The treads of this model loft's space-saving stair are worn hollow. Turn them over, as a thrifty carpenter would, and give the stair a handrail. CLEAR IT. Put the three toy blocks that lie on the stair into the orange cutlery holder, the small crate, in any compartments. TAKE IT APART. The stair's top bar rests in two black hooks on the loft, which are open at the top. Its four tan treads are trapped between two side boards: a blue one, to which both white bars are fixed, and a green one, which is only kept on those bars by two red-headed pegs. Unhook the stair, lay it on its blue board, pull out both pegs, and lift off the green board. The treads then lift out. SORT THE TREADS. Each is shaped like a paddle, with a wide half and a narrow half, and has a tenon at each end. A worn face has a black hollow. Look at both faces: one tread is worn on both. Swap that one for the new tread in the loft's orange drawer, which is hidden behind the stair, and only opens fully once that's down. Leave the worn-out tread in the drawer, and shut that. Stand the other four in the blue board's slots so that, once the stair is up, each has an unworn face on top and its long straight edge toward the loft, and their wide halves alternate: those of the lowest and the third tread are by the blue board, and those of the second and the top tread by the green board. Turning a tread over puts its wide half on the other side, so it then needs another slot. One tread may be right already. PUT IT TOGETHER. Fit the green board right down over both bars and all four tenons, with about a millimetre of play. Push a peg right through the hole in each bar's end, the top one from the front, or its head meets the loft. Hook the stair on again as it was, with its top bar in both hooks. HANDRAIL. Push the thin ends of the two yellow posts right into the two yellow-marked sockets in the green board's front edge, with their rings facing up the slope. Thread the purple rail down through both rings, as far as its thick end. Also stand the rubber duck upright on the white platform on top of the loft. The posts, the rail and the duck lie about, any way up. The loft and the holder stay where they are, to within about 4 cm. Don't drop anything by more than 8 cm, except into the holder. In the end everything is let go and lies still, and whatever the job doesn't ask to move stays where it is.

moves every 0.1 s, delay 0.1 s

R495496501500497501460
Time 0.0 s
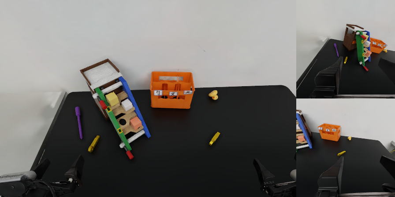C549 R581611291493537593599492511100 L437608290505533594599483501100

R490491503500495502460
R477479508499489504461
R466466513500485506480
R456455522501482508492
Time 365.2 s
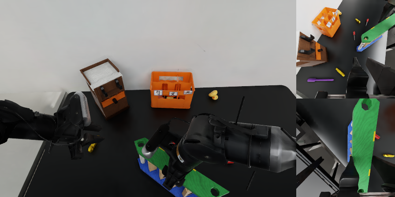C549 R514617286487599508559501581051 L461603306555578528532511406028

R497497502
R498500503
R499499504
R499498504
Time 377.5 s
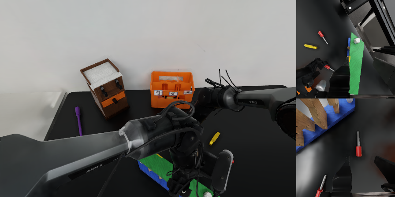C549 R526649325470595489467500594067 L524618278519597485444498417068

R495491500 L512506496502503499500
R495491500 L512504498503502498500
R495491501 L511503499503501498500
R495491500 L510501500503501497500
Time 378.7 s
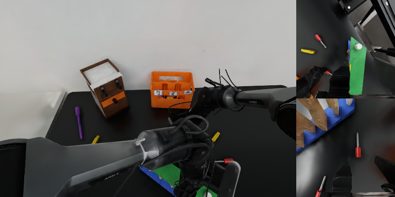C549 R525648325468594489467500594067 L528623275518597486442499419068

R499495500 L504499500
R499495500 L504499500
R499495500 L503499500
R499495500 L502499500
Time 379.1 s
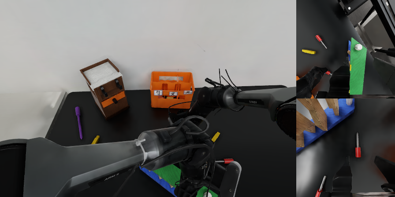C549 R525648325468594489467500594067 L528623275518597486442500419068

R499495500
R499495500
R499496500
R499497500
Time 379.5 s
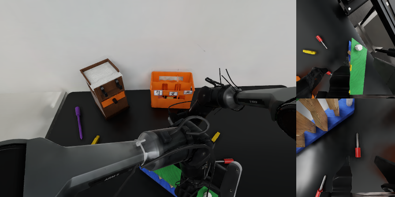C549 R525647325468594488467500594067 L528623275519597487441500419068

hold
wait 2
R499502500500500500494 L500501500
R498504500500500500494 L501503499
R496509499501500500488 L501507498
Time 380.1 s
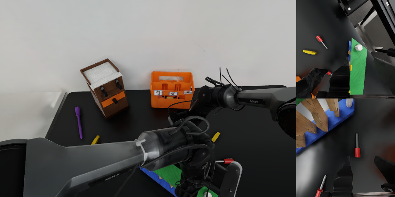C549 R525647325468594488467500594063 L529623275519597487441501419068

R495514499501499500488 L502510498
R496513499501499500488 L501509498
R496516498500499500488 L501509498
R497516497500500500488 L501509498
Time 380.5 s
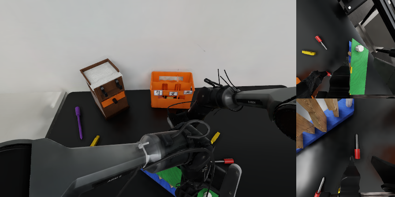C549 R524648325467594489466499594046 L529626275519597487441501419068

R497516496499500499488 L502509498
R498514496499500499491 L502507498
R498514495 L501507498
R498515496 L501507498
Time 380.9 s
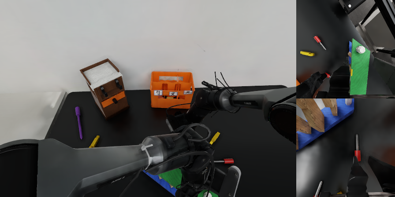C549 R523651325466594489466499594031 L529628274519597487441501419068

R498514497 L501507499
R498513496 L501506499
R499512496 L501505498
R500510497 L501504499
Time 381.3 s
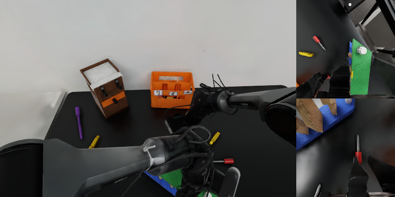C549 R522653325466594489466499594030 L530629274519597487441501419068

R501509497 L501503499
R501508496 L500502499
R501508496
R501507496
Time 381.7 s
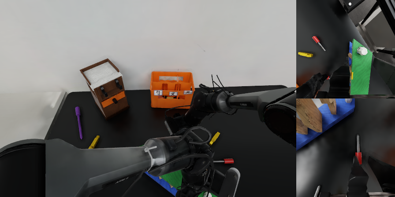C549 R522654325466593489466499594030 L530630274519597487441501419068

R501507496
R501508496
R501508496
R501507496
R501507496
R501507496
R501507496
R501508496
R501507496
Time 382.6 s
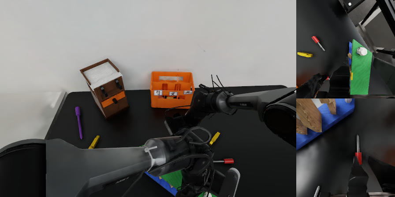C549 R522654325466594489466499594030 L530630274519597487441501419068

R501505497
R501503498
R501503498
R501503498
R501503498
R501503498
R501503498
R501503499
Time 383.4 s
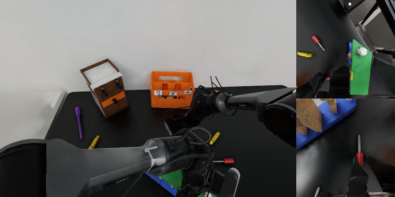C549 R522655325467594489466499594030 L530630274519597487441501419068

hold
hold
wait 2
R500500500500500500495 L500500500500499501495
R500500500500500500495 L500500500500500501495
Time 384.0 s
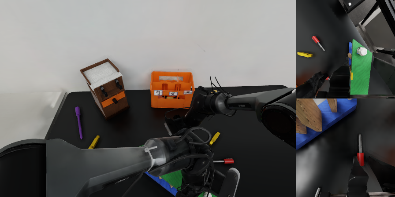C549 R522655324467594489466499594029 L530630274519597487441500419067

R500500500500500500490 L500500500500500500490
R500500500500500500490 L500499500500500500490
R500500500500500500490 L500498500501500500490
R500500500500500500491 L500499500501500500490
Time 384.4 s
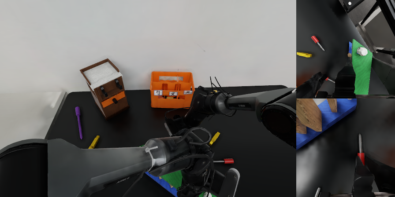C549 R522655324467594489466499594017 L530631274519597487441500419054

R500500500500500500492 L500499500500500500490
R500500500500500500495 L500498500500500500490
R500500500500500500495 L500498501501500500495
R500500500500500500505 L500498501501499500495
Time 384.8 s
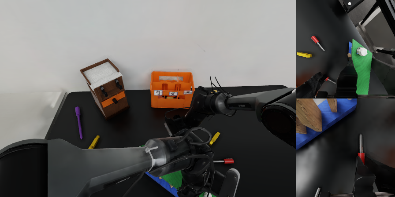C549 R522655324467594489466499594015 L530631274519597487441500419051

R500497500 L500498500500500500495
R500493500 L500498500500500500505
R498481498
R496470496
R493460491
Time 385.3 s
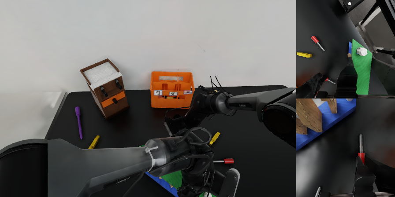C549 R521654324467594489467499594015 L530631274519597487441500419051

R490455488
R489457487
R488458485
R488459485
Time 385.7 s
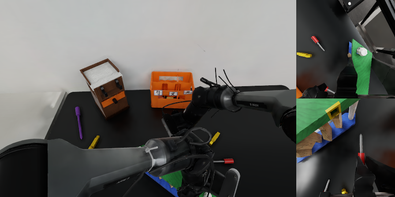C549 R518642320467594488466500594015 L530631274519597487441500419051

R489462486
R492468490
R492474492
R492479493
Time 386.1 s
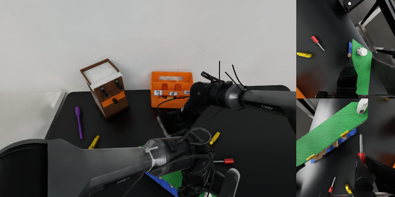C549 R515632315467594488466500594016 L530631274519597487441500419051

R492481494501501500500
R493483495
R495486498
R495490499
